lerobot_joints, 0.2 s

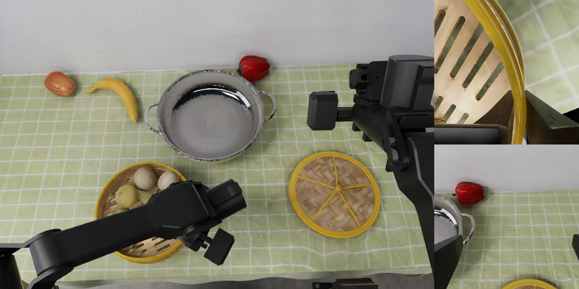R joints 1 70 73 -43 0 0, 354 -296 289, 76 0 -65, 0 -100 0, 86. L joints -63 104 76 -64 -5 -33, 154 20 75, 5 8 -100, -51 -86 -9, 5. Camera 26 -47 806, 42 0 -91, -2 -100 -1
{"right_j1.pos": 0.5, "right_j2.pos": 70.0, "right_j3.pos": 73.1, "right_j4.pos": -43.5, "right_j5.pos": 0.4, "right_j6.pos": 0.1, "right_grip.pos": 100, "left_j1.pos": -63.3, "left_j2.pos": 104.4, "left_j3.pos": 75.6, "left_j4.pos": -63.9, "left_j5.pos": -4.5, "left_j6.pos": -32.8, "left_grip.pos": 5}

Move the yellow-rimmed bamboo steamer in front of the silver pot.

{"right_j1.pos": 0.5, "right_j2.pos": 70.0, "right_j3.pos": 73.1, "right_j4.pos": -43.5, "right_j5.pos": 0.4, "right_j6.pos": 0.1, "right_grip.pos": 100, "left_j1.pos": -68.0, "left_j2.pos": 113.8, "left_j3.pos": 88.6, "left_j4.pos": -67.7, "left_j5.pos": -4.3, "left_j6.pos": -36.3, "left_grip.pos": 0}
